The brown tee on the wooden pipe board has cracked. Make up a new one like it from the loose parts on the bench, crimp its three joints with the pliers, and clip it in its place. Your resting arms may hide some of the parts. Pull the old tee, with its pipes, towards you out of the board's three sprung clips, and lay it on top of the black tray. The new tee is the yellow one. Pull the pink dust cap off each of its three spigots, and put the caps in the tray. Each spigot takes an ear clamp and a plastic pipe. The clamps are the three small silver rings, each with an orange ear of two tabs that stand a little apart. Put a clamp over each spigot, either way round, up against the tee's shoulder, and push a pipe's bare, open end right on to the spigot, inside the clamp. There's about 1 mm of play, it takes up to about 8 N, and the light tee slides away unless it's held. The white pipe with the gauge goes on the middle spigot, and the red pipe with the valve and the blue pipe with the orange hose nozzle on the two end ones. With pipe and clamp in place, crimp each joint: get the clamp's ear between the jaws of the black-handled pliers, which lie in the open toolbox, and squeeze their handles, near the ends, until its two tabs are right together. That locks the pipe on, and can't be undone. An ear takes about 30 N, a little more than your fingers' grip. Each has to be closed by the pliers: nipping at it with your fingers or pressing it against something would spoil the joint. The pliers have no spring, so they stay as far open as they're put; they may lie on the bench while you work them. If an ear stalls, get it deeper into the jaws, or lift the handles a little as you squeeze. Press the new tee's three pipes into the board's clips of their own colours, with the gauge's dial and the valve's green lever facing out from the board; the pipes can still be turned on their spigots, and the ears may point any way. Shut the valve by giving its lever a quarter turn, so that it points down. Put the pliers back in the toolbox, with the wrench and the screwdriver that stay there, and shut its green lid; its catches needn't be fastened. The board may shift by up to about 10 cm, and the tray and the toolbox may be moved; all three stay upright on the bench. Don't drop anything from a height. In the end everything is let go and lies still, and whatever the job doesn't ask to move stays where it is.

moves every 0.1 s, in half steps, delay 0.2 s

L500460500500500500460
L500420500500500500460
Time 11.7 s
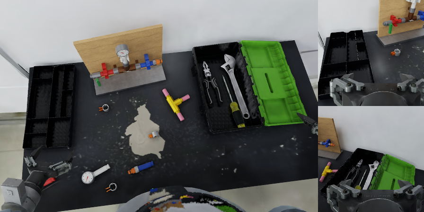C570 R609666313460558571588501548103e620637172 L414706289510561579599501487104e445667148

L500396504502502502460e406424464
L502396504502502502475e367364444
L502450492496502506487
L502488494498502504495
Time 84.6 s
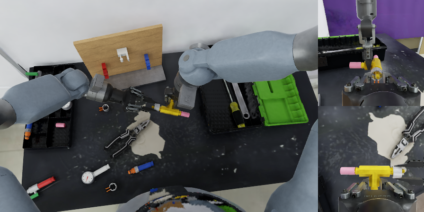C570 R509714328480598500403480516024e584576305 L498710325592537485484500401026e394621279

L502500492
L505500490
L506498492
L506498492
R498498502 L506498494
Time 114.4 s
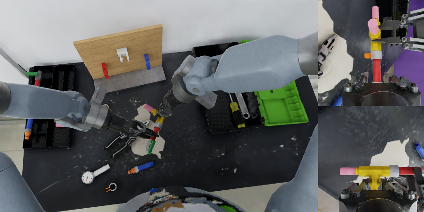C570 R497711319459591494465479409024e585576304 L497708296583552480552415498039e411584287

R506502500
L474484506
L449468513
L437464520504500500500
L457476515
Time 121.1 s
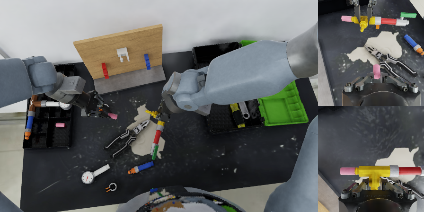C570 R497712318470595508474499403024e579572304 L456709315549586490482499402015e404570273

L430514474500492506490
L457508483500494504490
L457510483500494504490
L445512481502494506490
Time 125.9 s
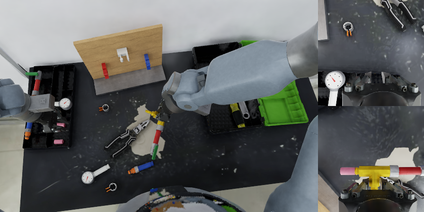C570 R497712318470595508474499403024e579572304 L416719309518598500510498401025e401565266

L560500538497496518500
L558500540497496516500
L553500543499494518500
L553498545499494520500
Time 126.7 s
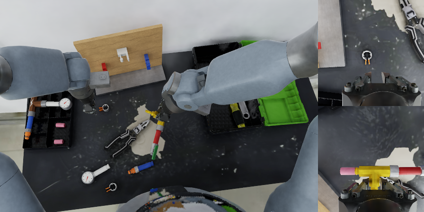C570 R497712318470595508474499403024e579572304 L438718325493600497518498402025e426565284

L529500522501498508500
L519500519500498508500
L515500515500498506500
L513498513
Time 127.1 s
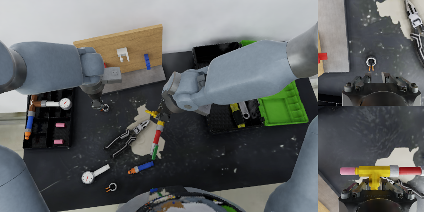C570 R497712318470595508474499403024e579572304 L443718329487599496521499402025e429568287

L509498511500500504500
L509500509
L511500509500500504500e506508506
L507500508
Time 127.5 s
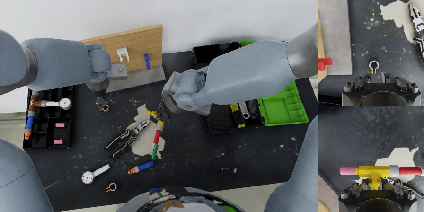C570 R497712318470595508474499403024e579572304 L445718331485599496522499402025e432568288

L509500509500500504500
L502500504
hold
hold
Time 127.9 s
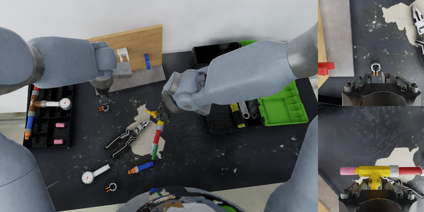C570 R497712318470595508474499403024e579572304 L447718332483598496522500402025e434570289

hold
L496522498502498500516
L492542498502498500516
L492546494498500500511
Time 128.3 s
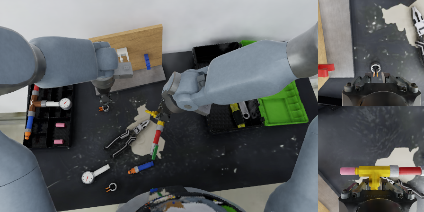C570 R497712318470595508474499403024e579572304 L447719332483598496522500402027e434570290

L492536500
L494520504
L496516502
L496518502
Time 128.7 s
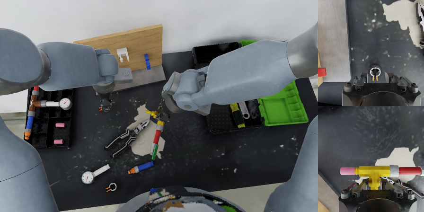C570 R497712318470595508474499403024e579572304 L446726331483598496523499403039e434576293

L496518500
L494514502
L496512504
L496512502
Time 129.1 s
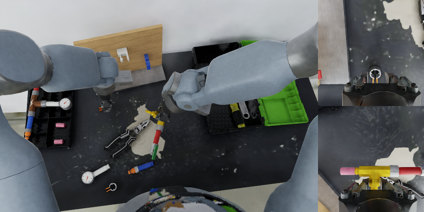C570 R497712318470595508474499403024e579572304 L445730331483598496523500403039e433578294

L496512502
L496512502
L496508502
L496502502
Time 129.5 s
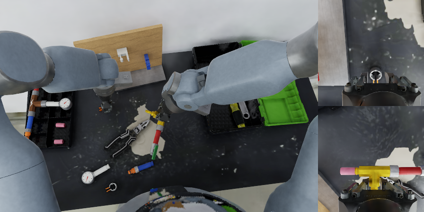C570 R497712318470595508474499403024e579572304 L445732331483598496523500403039e433580294

L496500502
hold
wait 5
L500500500502500500461
L500500500502500500461
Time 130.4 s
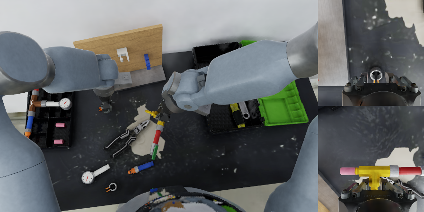C570 R497712318470595508474499403024e579572304 L445733331483598496522500403039e433581295

L502500498500500500472
L502500498498500500475
L502500498498500500475
L502500500500500500475
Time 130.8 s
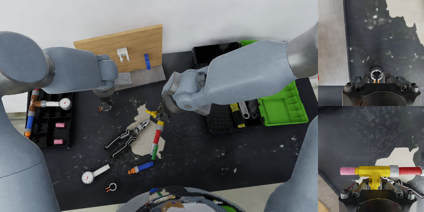C570 R497712318470595508474499403024e579572304 L444733331483598497522500403026e433580294

L510460497499502492490
L518418493495504486490
L528426496496508476490
L541460493494512468490
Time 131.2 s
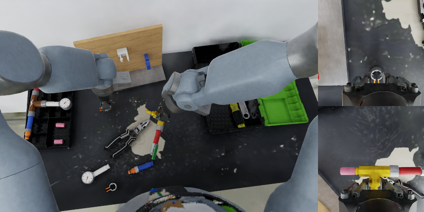C570 R497712318470595508474499403024e579572304 L446728331486599495521498402026e431578293

L541480483492512465490
L541480489494512466490e435514478
L541480493496512466490e435520480
L545482493496512464490
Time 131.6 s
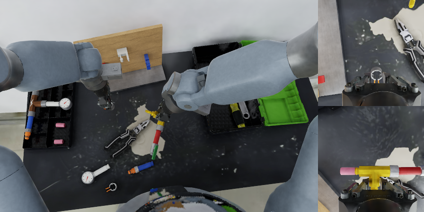C570 R497712318470595508474499403024e579572304 L453719329508599491512490401026e423573287

L545482491496512466490
L541482493498512466490
L541482493498512464490
L541482491498510464490
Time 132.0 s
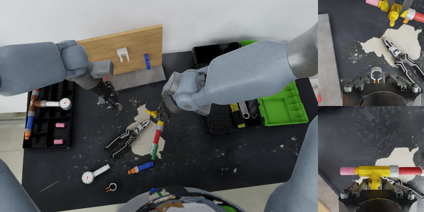C570 R497712318470595508474499403024e579572304 L462716327532594487499486401026e412577283

L541484493500510464490
L541482493500510464490
L539482492500508464490
L541482493502508464490
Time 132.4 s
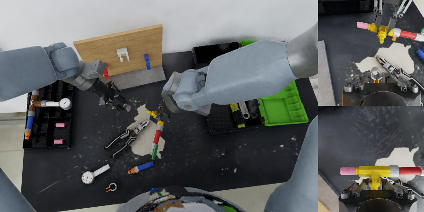C570 R497712318470595508474499403024e579572304 L471712324554582482487487402026e404584281

L522492495501506480490
L520492497501504482490
L528484498503504478490
L524490494501504478490
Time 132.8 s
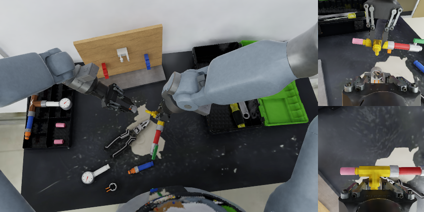C570 R497712318470595508474499403024e579572304 L477709323569570480480492402026e400591281

L514494497501504488490
L510496501501502490490
L514492499501502488490
L512494497501502488490
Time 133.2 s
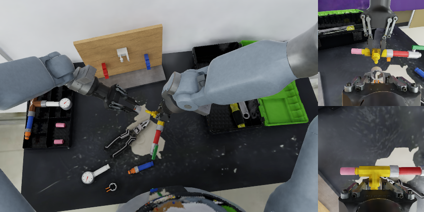C570 R497712318470595508474499403024e579572304 L482707322577560479476496403026e397597281

L512494499501502490490e483532491
L512494501501502490490e479534489
L512494499501500488490
L510494499501500490490
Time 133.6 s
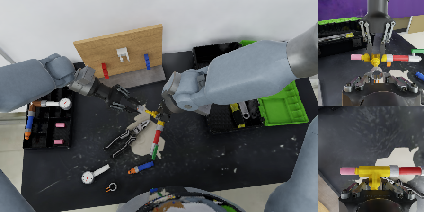C570 R497712318470595508474499403024e579572304 L484706321581554478475498403026e396601280

L504496500
hold
hold
hold
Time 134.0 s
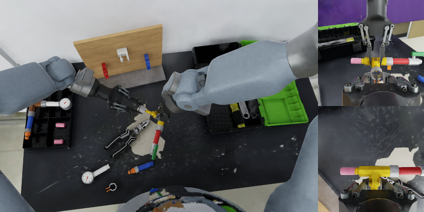C570 R497712318470595508474499403024e579572304 L485705321583551478474500403026e394604279

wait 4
L510506497502500498490
L518510495
L517508491
L519504491e492522494
L516506493e489524491
L516504493
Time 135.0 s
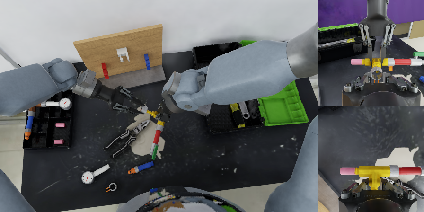C570 R497712318470595508474499403024e579572304 L487706321583551479475501403027e394605280

L514504495
L512502497
L512504495
L512504493e494518496
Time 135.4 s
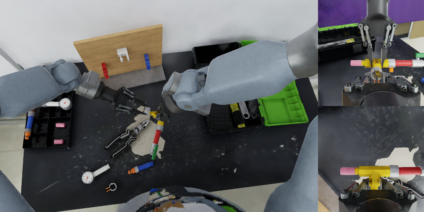C570 R497712318470595508474499403024e579572304 L489707320584550479475501403027e393608279

L512504493e492520494
L508500495
L504500496
hold
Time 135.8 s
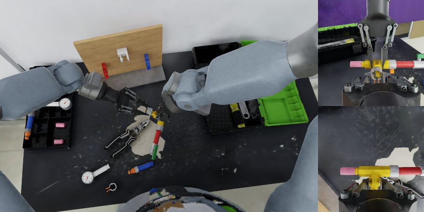C570 R497712318470595508474499403024e579572304 L491708320584550479475501403027e393610278

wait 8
L500502498
L502504496
L504504496
L504502498
L506502498e496514496
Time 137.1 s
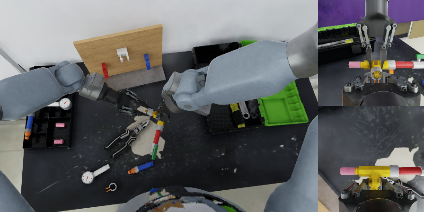C570 R497712318470595508474499403024e579572304 L492708319584550478474501403027e392611278

L508504497e496516496
L510504497
L512504497
L512504497
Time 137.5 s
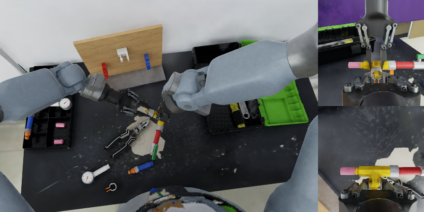C570 R497712318470595508474499403024e579572304 L493709318584551478474501403027e392612278

L508502497
L504502498
L500500498
L498498500
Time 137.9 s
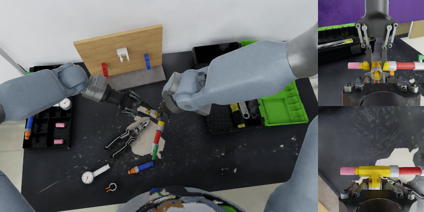C570 R497712318470595508474499403024e579572304 L494709318584551479475501403027e392612278

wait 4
L500500500500500498514
L500500500500500498512
L500500500500500500511
R504502500
R504502500
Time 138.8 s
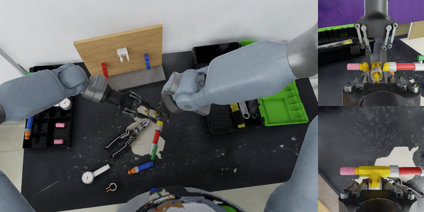C570 R496711318469595508474499403024e579572304 L494709318584550478474501403036e392613278

R504502500
R504502500
R504502498 L475488508
R502502498 L455476513
R502502498 L449474521
R502502498 L469486514
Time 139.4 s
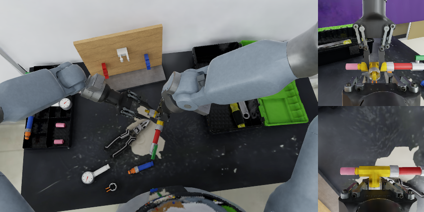C570 R497711318469595508474499403024e579572304 L490707318584550477474501404038e391611277

R502502498 L477462511
R502502498 L473430508
L481446509
L498482504
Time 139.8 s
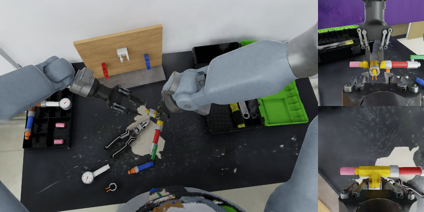C570 R497711318469595508474499403024e579572304 L484698321584550478474501403038e388609274

L502502496
L502502496
hold
hold
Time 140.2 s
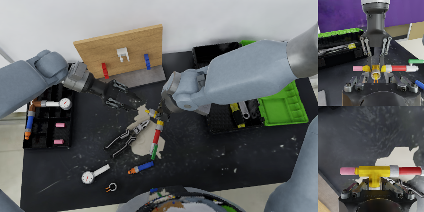C570 R497711318469595508474499403024e579572304 L483696321584550479474501403038e387606271

L500506496e500500500
L499514490498498504500e500492500
L495526482498494508500e500482498
L492536469497494510500e500472496
L485546457495492514500e502466496
L477554448495490516500e502460492
L470556440495488518500e503454490
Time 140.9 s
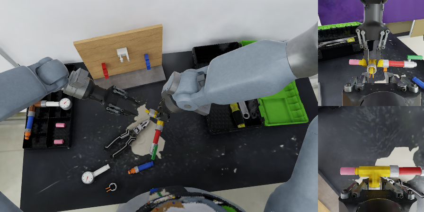C570 R497712318469595508474499403024e579572304 L481702317582555482479498402038e387602271

L460558431495484520500e503450486
L449554425495480522500e501444482
L441550418495478522500e503444478
L435544416497476522500e503444476
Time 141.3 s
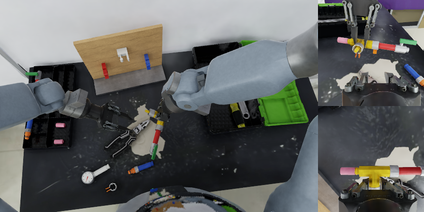C570 R497712318469595508474499403024e579572304 L474714306575565489491494401038e388593269

L431536414497474522500e504444472
L431524412497472520500e504446470
L433516414497472520500e504448468
L439506416499472520500e504452468
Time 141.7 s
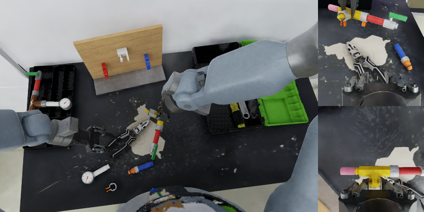C570 R497712318469595508474499403024e579572304 L459723291564576502511493401038e388582264

L445498424501470516500e506456468
L454492431499472514500e506462470
L462488440499474514500e504466470
L471486452501478512500e504470474
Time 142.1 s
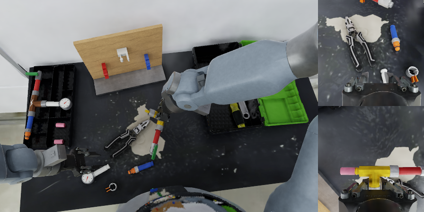C570 R497712318469595508474499403024e579572304 L444725274550585515535496407038e389572257

L479486459501480508500e503478478
L484490471502486506500e503484484
L493492484500492504500e503490490
L498496494e502496496
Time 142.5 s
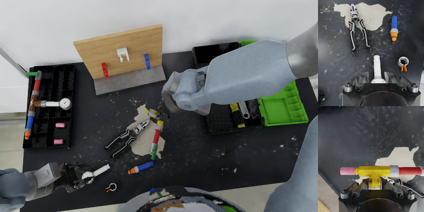C570 R497712318469595508474499403024e579572304 L439722267541588523548500412038e390567252

hold
hold
hold
hold
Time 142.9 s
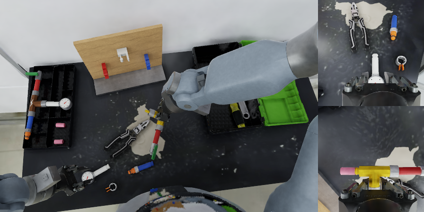C570 R497712318469595508474499403024e579572304 L439722266540589523549500413038e389568252

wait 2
L508518506
L513532509
L515534511
L511528511
L505516508
L504514506
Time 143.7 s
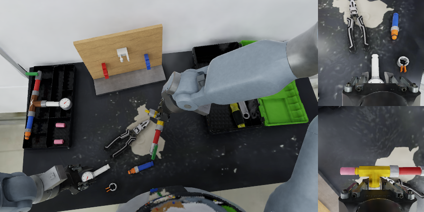C570 R497712318469595508474499403024e579572304 L441727267540589523549500413038e387572253

L504516506
L506514506
L504512506
L504512506
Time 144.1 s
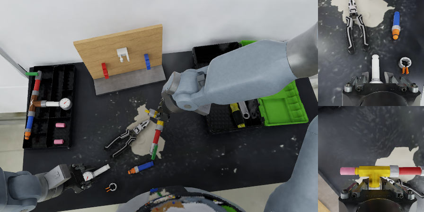C570 R497712318469595508474499403024e579572304 L443730268540589523549500413038e385577254

L504514506
L504512506
L500508504
L498504504
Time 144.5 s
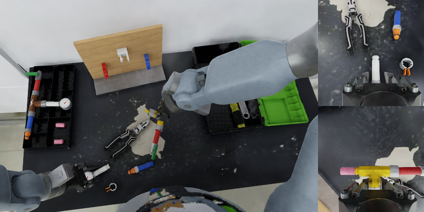C570 R497712318469595508474499403024e579572304 L444732269540589523549500413038e384579255

L498502504
hold
hold
hold
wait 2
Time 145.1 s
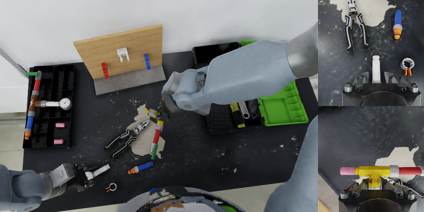C570 R497712318469595508474499403024e579572304 L444733269540589523549500413038e383580255

hold
L500500500500498498462
L500500500500498498462
L500502498500500500474
L500502498500500500483
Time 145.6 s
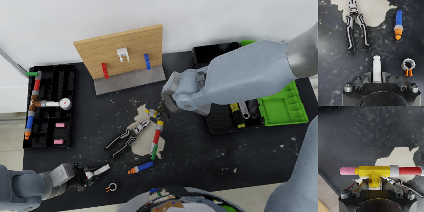C570 R497712318469595508474499403024e579572304 L444733269541588524550500413022e383580254

L500502496500500500483
L498500496498500500483
L506458506498504504490
L511416519500510506490
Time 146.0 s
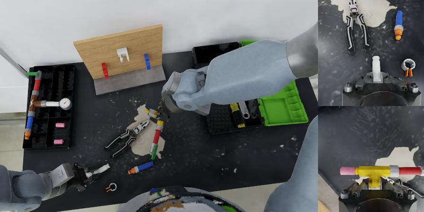C570 R497712318469595508474499403024e579572304 L444733269541588524550500413018e384579254

L530420540503518508490
L535452548501520512490
L539466553501522512490
L539470555501524512490
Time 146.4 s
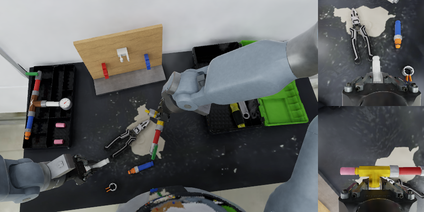C570 R497712318469595508474499403024e579572304 L446721275537591521543503410018e392566255

L537474556499524512490
L532478560501522512490
L532478562501522512490
L534478560499524512490
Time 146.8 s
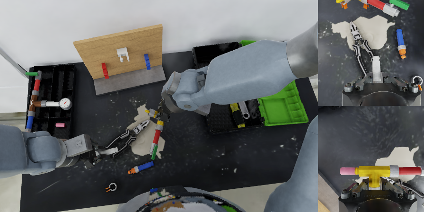C570 R497712318469595508474499403024e579572304 L454716286532594515528505404018e403559261

L532480560499524510490
L530480562499524510490
L530480564499524512490
L530478564499522512490
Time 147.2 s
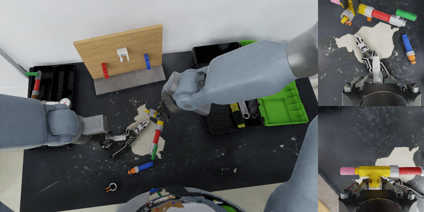C570 R497712318469595508474499403024e579572304 L461711298526596508509505401018e416555268

L532478562499522510490
L532480564499524510490e521510521
L528482560500522508490e507516520
L519486541500512504490
